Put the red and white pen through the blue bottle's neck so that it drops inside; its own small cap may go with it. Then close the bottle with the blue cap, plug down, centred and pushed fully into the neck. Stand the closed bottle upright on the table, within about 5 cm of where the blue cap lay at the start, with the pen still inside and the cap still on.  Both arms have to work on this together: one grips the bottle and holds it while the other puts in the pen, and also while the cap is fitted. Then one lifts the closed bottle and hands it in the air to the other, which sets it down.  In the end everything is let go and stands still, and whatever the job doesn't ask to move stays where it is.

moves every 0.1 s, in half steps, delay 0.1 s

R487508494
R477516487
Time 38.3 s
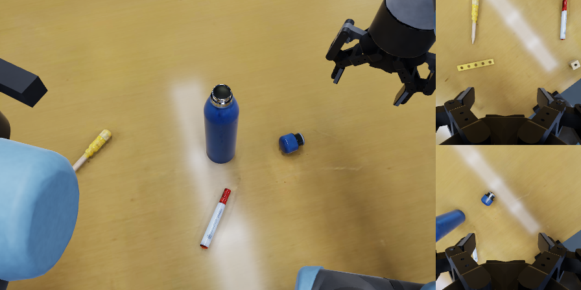C563 R557617334499600500591501458085 L437618296500600498589499455085

R449534473
R425550463500498500500
R395570446500496500493
R371586433500496500493
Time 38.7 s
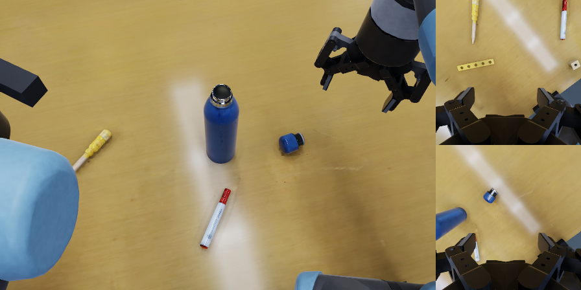C563 R549622330499600500591501458085 L437618296500600498589499455085

R355596425500496500489
R344604417498496499489
R341608416499496498490
R339612414499496498492
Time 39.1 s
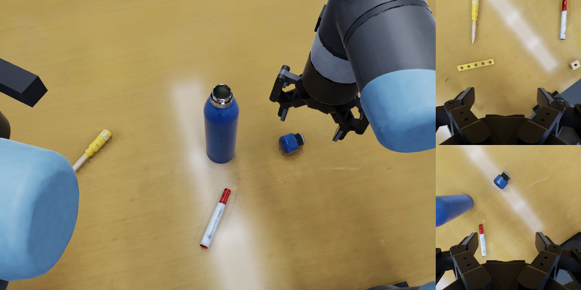C563 R533632323499600500592501460075 L437618296500600498589499455085

R343620415499496498491
R347628416499496498492
R360640422499496498492
R371650427498496499493
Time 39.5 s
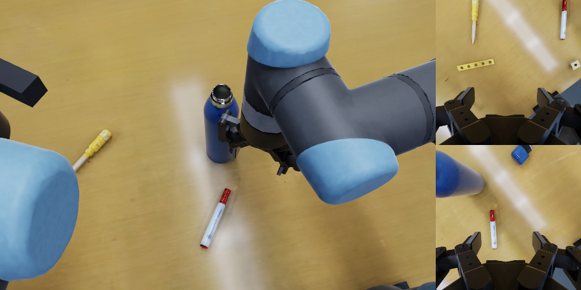C563 R514646314500600500592500461067 L437618296500600498589499455085

R398648441500496500493
R424644452500498500495
R451620466
R473598476
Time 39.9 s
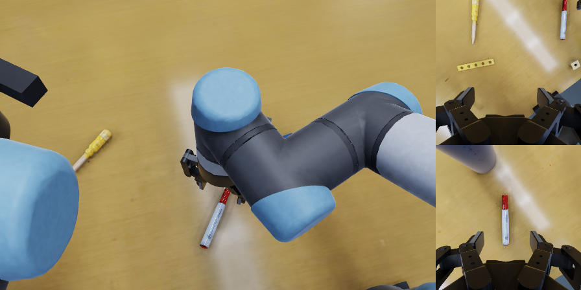C563 R502663307499600500593501462061 L437618296500600498589499455085

R488566484
R496542491
R500524494
R502514494
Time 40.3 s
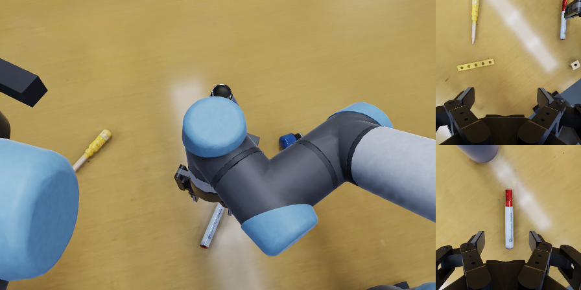C563 R500670306499600501593501462061 L437618296500600498589499455085

R502510494
R502506494
R502506494
R501504496
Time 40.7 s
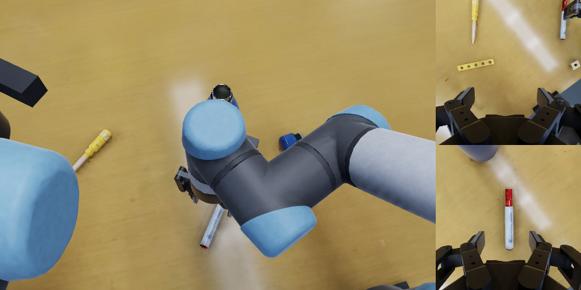C563 R500671306499600500593501462061 L437618296500600498589499455085

R503504497
R502502499
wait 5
R502518499
R502536499
R502566499498498499491
R502592499500498500491
R502596501500498500480
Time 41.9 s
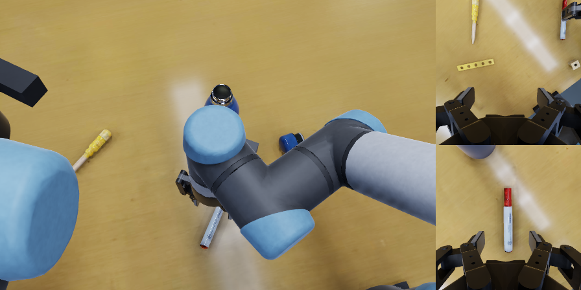C563 R500678305500600500593500463058 L437618296500600498589499455085

R502592501500500500480
R502576501500500500481
R502560501500500500484
R502544501500500500492
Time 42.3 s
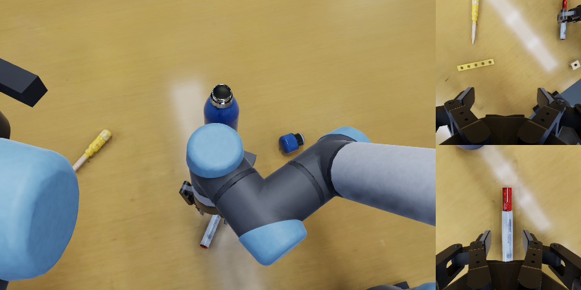C563 R500687305500600500593500463041 L437618296500600498589499455085

R500530500500500500495
R500520500
R500512500
R500506500500500500464
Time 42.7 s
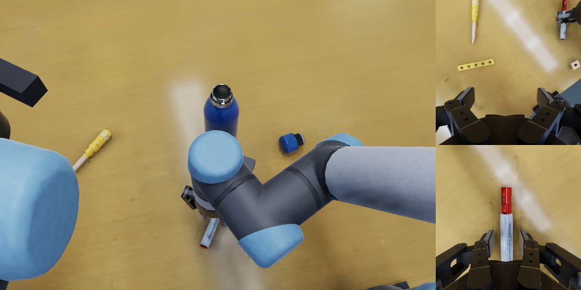C563 R501690305500600500593500463036 L437618296500600498589499455085

R500500500500500500464
R500498500500500500464
hold
R499498502500500500475
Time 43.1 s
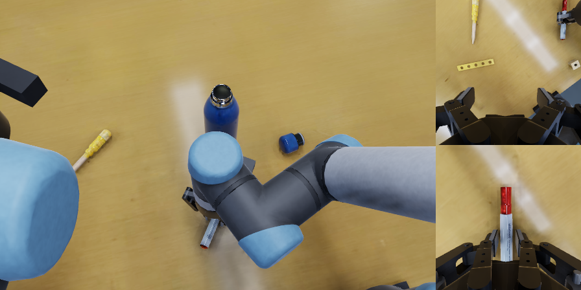C563 R501691305500600499593500463016 L437618296500600498589499455085

R499498502502500501484
R498498501502500501484
R498482501502500501484 L509506507505502497500
R498464501 L515510513512504493500
R498426501500492500490 L530522525524510488500
R499392504500486500490 L544530535534514480500
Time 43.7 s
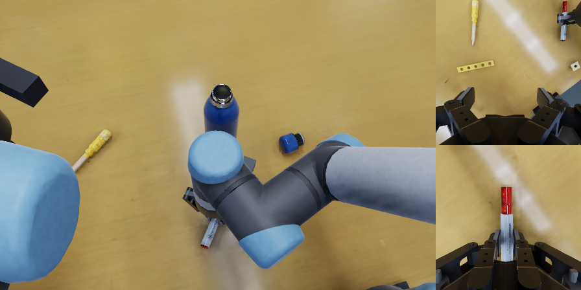C563 R501688305500600500593500463016 L438619297501600501589499454085

R500366508520470495490 L561542548545518473500
R501348513540456490490 L574548556555522467500
R501340519561446488490 L582554562560524463500
R499336525574438487490 L586556565563526459500
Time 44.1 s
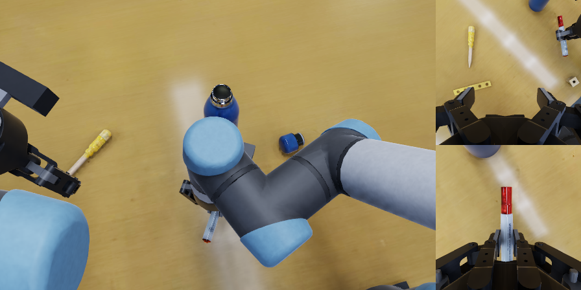C563 R501672306502600509597500476016 L446624303513597520585499448085

R500334531583436492490 L586554563561526459500
R500334537586436497490 L584554563559526458500
R500336544588436504490 L580550557555526459500
R501338550589436508490 L574548554550524460500
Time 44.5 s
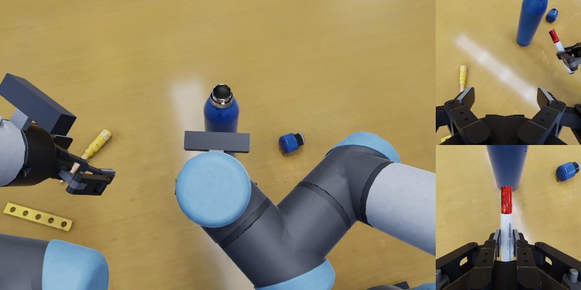C563 R501653311498590543600501504016 L456631312533585541579499438085

R502340559587436516490 L568546548546522461500
R503342563588436520490 L564542545544520462500
R506348570584436525490 L560540539539520463500
R506350574583436529490 L556538538537518465500
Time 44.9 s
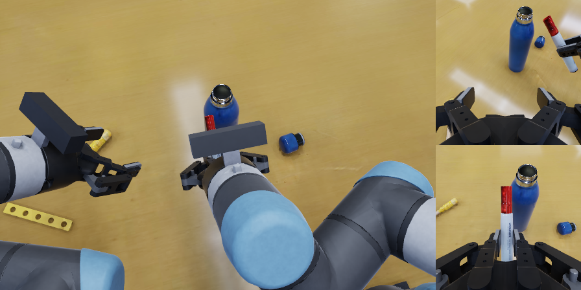C563 R501635318477569568595502531016 L465636319550569552573499431085

R508362577578440532490 L554538536534518466500
R508374575571444534490 L553536533532516465500
R510388577565448535490 L551536533532516465500
R510402577561450535490 L551536533530516465500
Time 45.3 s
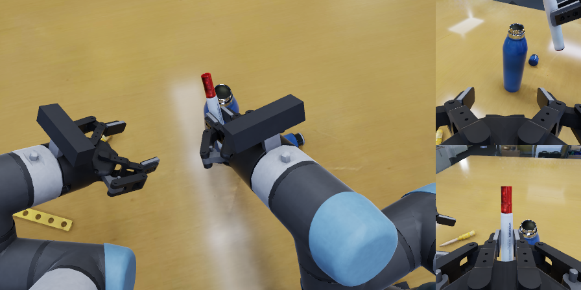C563 R501619328450542576584503554016 L472640324563553557567500426085

R511420580554454536490 L549536532530516465500
R511436580550456537490 L547536532528516466500
R511458574541462532490 L545534531526514468500
R511474565534466528490 L543532531523514471500
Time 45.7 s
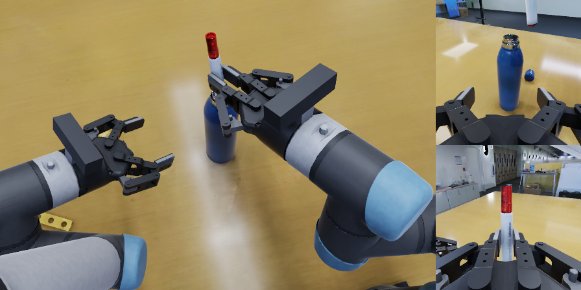C563 R502609338431515571572501569016 L478644328573535558562500422085

R509488550525474521490 L538530527516510480500
R508496538518480517490 L537528525510506486500
R506500524511488511490 L526520518506504493500
R503502513507492506490 L518514511
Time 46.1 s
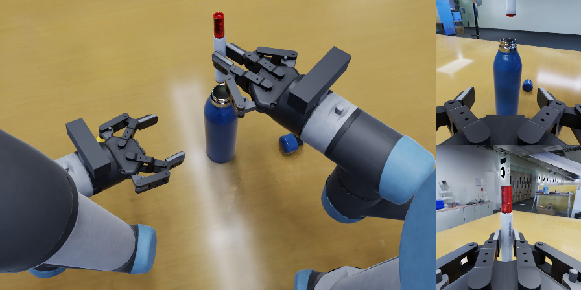C563 R503607344424502564564500576016 L482647331578525557559500419085

R502502507 L510508507
L505504505
L503502503
hold
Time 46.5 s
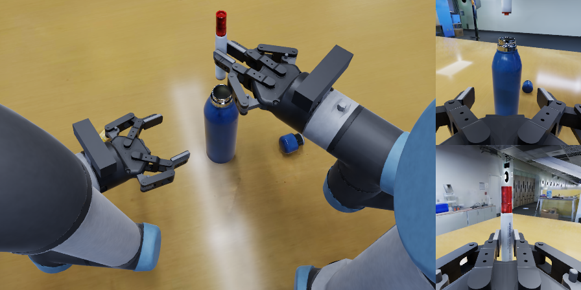C563 R504608345422500563563500578016 L484648332578525557559500419085

hold
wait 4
R500504500 L514504510
R500510500 L526508520
R500516500 L552516537
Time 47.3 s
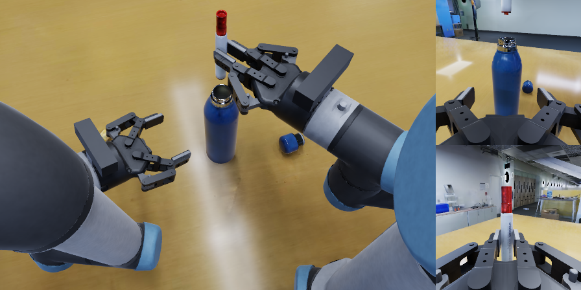C563 R504608345422500563563500578016 L485648333579525557559500419085

R500520500 L576522554
R500524500 L593526567
R500524500 L604530574
R502524501 L594526565
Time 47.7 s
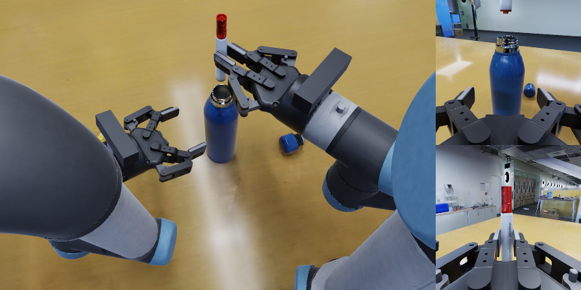C563 R504610346422500563563499578016 L494651339579525557559500419085

R502524499 L582524556
R502520499 L563518542
R501518498 L547514532
R501514498 L533510524
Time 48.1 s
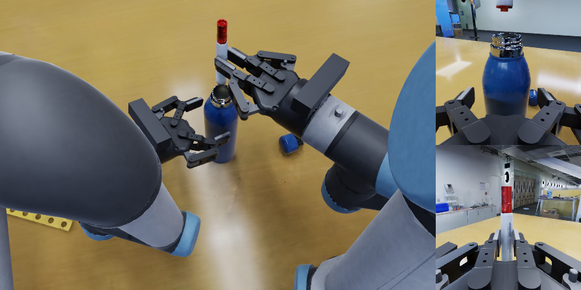C563 R504613346422500563563499578016 L503654346579525557559500419085

R501510498 L522508517
R501506498 L516504511
L509504507
L503502503500500500460
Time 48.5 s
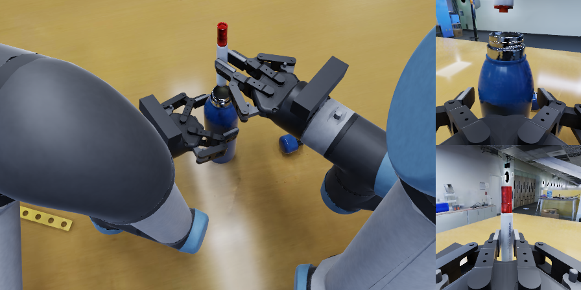C563 R504614346422500563563499578016 L506655348579524557559500419085

L500502500500500500460
L498500499500500500460
hold
L498500499498500499460
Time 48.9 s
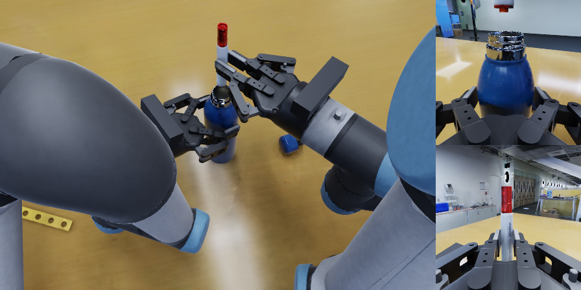C563 R504614345422500563563500578016 L506655348579524557559500419065

L498500499498500499460
L498500499498500499460
L498500499500500500460
R500510500
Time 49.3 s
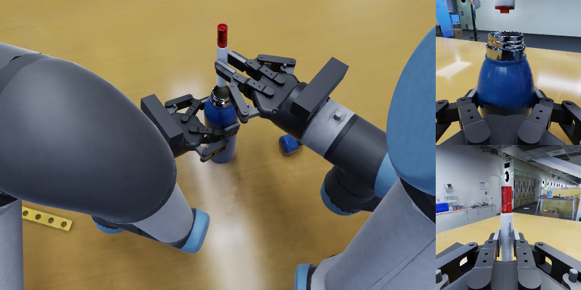C563 R504614345422500563563500578016 L506655348579524557558500419065

R502522501
R502544501
R502560501
R500572500
R500576500
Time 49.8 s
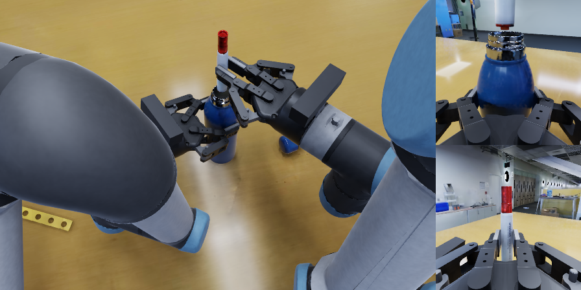C563 R504619345422500563563500578016 L506655348579524557558500419065

R500566500
R501556498
R501540498500500500540
R500528500500500500540
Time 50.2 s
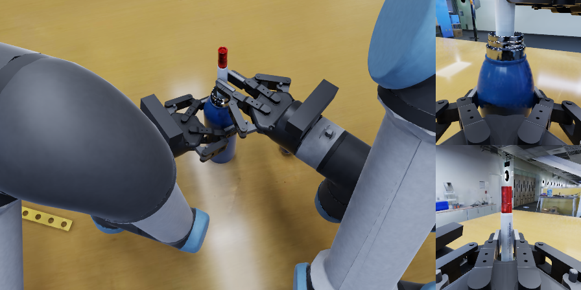C563 R504627345422500563563500578016 L506655348579524557558500419065

R500516500500500500540
R500508500500500500540
R500504500500500500540
R500502500500500500533
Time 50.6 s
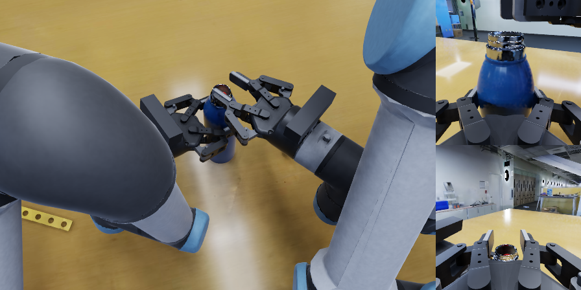C563 R504629345422500563563500578051 L506655348579524557558500419065

R500500500500500500519
R500500500500500500513
R500500500500500500509
hold
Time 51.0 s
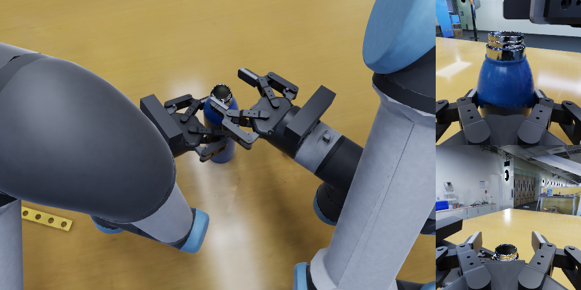C563 R504629345422500563563500578070 L506655348579524557558500419065

hold
hold
hold
hold
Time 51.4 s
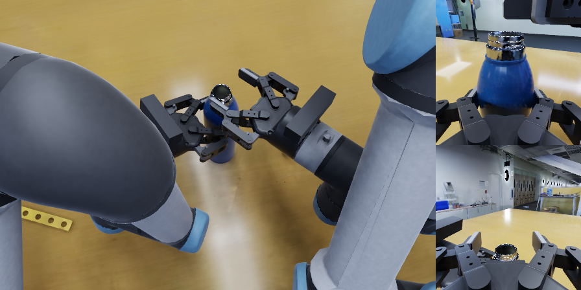C563 R504629345422500563563500578070 L506655348579524557558500419065

hold
hold
hold
hold
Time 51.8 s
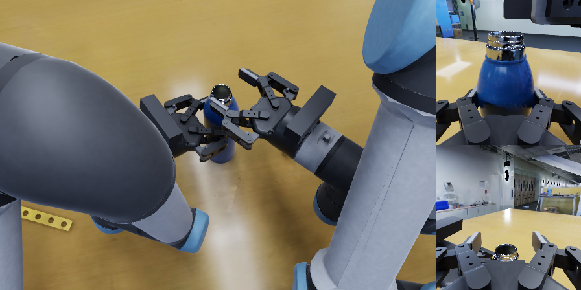C563 R504629345422500563563500578070 L506655348579524557558500419065

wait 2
R501498502499500498500
R505496505497500495500
R510490509492500490500
R516486511488500484500
R522482512484500481500
R527480514481500478500
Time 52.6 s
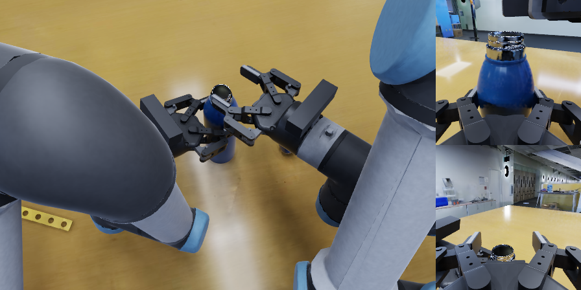C563 R506628347423506563563500578070 L506655348579524557558500419065

R529480514482500476500
R531482515480500476500
R534486513480500476500
R534490513480500476500
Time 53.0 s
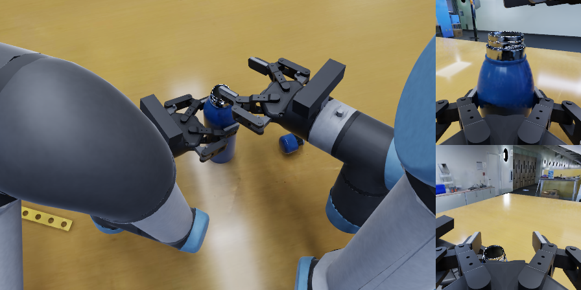C563 R509626349424519562563500577070 L506655348579524557558500419065

R536494512480500474500
R540498511480498474500
R539502511480492474500
R539504509480488474500
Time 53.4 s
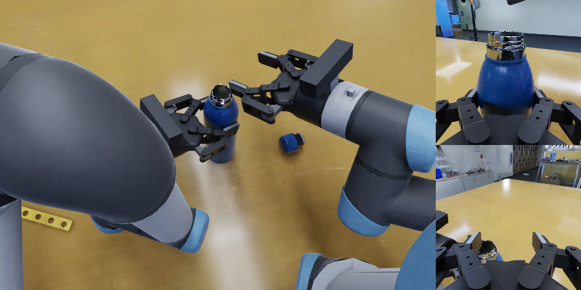C563 R514625351426532560563500578070 L506655348579524557558500419065

R538510506481482472500
R540514505481476472500
R545524502479470465500
R550534499476462460500
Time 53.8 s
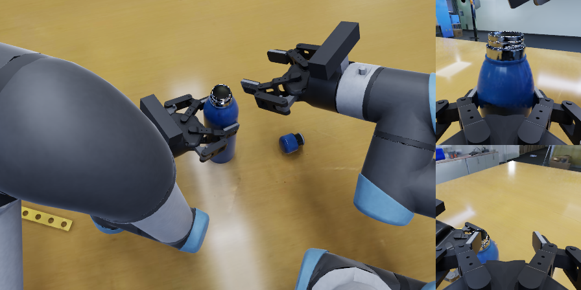C563 R519627352427546550557500582070 L506655348579524557558500419065

R557550495473452449500
R563564490470444438500
R564578487472438428500
R565588483472432422500
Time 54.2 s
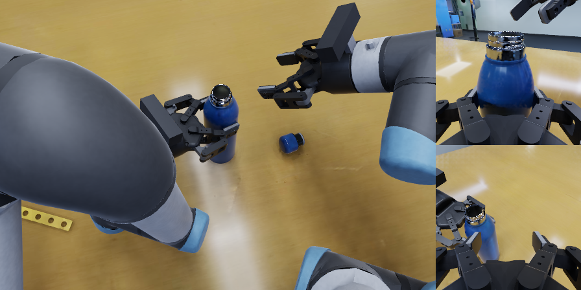C563 R527635352434570527537499593070 L506655348579524557558500419065

R563594482477430417500
R563598484482430414500
R558600485489430414500
R557600489495430414500
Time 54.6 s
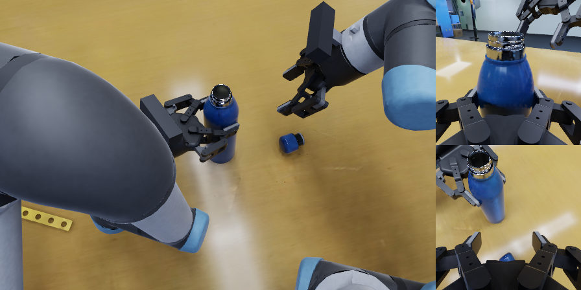C563 R533646350454589506512499599070 L506655348579524557558500419065

R550602491501430413500
R548602492508430413500
R535606495512430433500
R526608495511430453500
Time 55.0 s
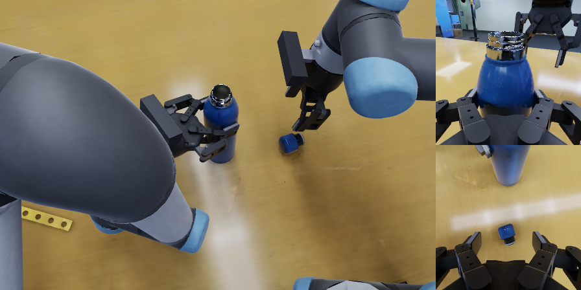C563 R540660349491600498479500598070 L506655348579524557558500419065

R514596495507446473500
R504584495504462487500
R499558496502478494500
R499538496501488498500
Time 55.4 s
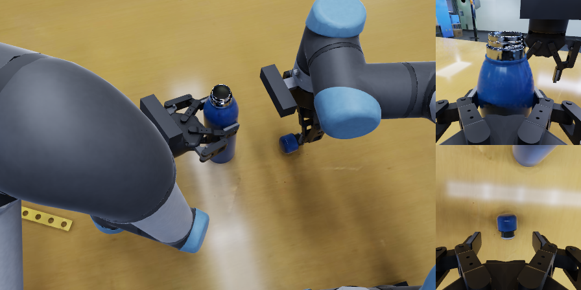C563 R541670348499600500462500593070 L506655348579524557558500419065

R499520498
R499510498
R499506498
R499504498
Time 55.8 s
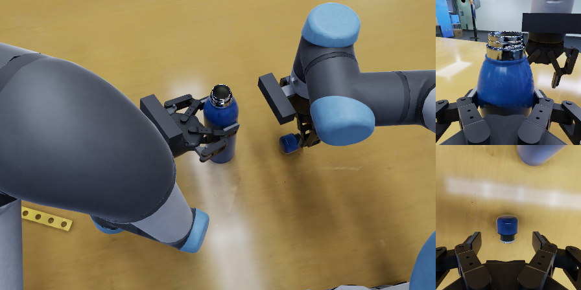C563 R541672348499600500460500592070 L506655348579524557558500419065

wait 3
R500516500
R501532502
R503560503
R503584505
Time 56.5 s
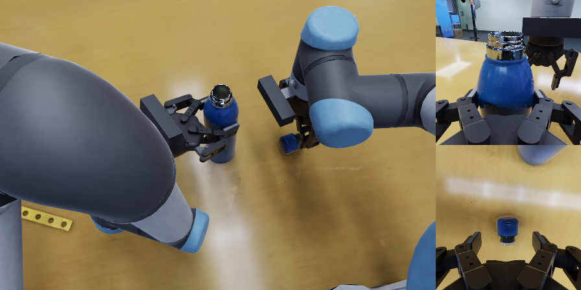C563 R541675348499600500460500591070 L506655348579524557558500419065

R503586503501500498492
R503582503501500498492
R504566501500500500490
R502554501
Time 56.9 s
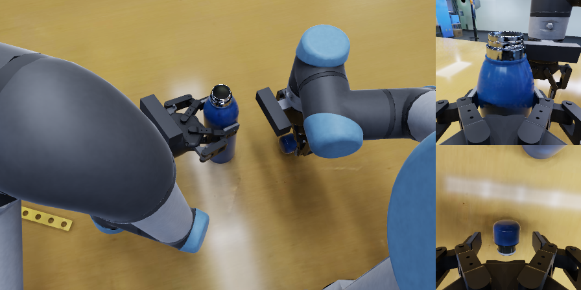C563 R541685349500600500459500591064 L506655348579524557558500419065

R502538501
R502528501
R502518501
R502512501
